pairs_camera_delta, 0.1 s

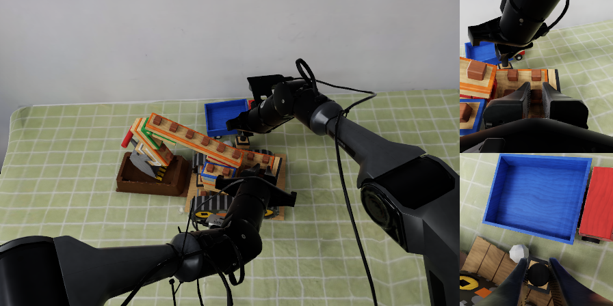R 36 -57 793, -36 20 91, 90 -17 40, 18. L 64 38 662, 26 -43 86, 96 21 -19, 13. Camera 711, -5 -54 -84

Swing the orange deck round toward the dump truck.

R: position x=+1 y=+10 z=+13 rotation rx=+0.2 ry=-0.5 rz=-2.1 grip=-15 | L: grip=-13
